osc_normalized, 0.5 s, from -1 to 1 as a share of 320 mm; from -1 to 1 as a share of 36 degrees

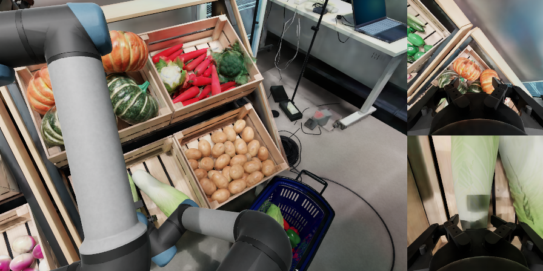R 341 452 458, 35 25 -90, 51 -86 -5, 84. L 458 608 1201, 65 36 -67, 76 -30 57, 85. Camera -70 142 1459, 69 6 -73, 8 -100 0

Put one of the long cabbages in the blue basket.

[-0.008, -0.007, 0.010, 0.005, 0.002, 0.001, 0.11, 0.000, 0.000, 0.000, 0.000, 0.000, 0.000, -1.00]
